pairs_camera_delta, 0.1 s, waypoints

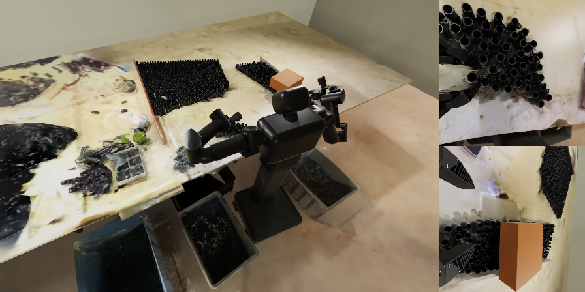R 660 -396 1450, -54 -13 83, 73 -56 39, 94. L 99 -62 1326, 36 39 85, 48 70 -53, 28. Camera 1064, 0 -60 -80

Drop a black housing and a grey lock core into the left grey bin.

L: position x=+0 y=+0 z=+1 rotation rx=+0.0 ry=-0.6 rz=-0.9 grip=-28
